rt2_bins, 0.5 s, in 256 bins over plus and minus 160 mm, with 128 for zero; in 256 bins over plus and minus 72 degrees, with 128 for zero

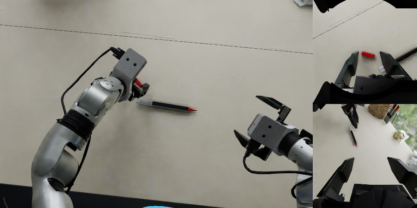R 336 -151 117, 57 64 -52, 82 -39 42, 82. L 417 106 23, 55 -31 -77, -48 -88 1, 53. Camera 69 6 939, 31 5 -95, 15 -99 0

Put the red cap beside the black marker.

0 128 128 128 128 128 128 0 128 129 121 128 128 129 118
